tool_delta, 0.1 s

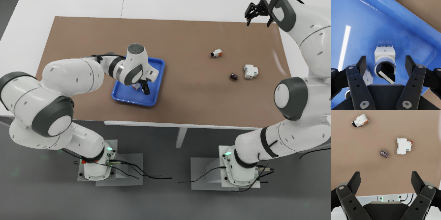R 431 677 717, 2 100 -1, 99 -2 -11, 88. L -118 988 552, 2 100 -1, 35 -2 -94, 66. Camera 1022, 0 92 39, 100 0 0

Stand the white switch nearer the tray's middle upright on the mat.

L500500506502499500501
